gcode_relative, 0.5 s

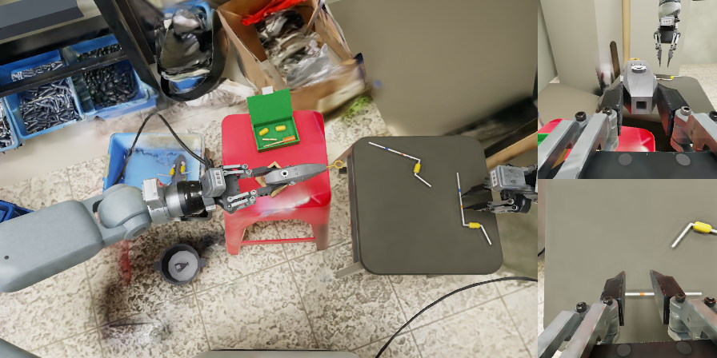R 361 -396 488, 0 47 -88, 100 -1 -1, 25. L 391 -8 565, 22 -97 -1, -97 -22 1, 29. Camera 154 3 1285, 31 1 -95, 0 -100 -1

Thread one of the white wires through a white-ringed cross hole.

T1 G91 G1 X-18.2 Y-35.7 Z-3.2 A-4.5 B0.9 C-0.8 S25.9
T2 G91 G1 X0.0 Y0.0 Z0.0 A0.0 B0.0 C0.0 S0.0
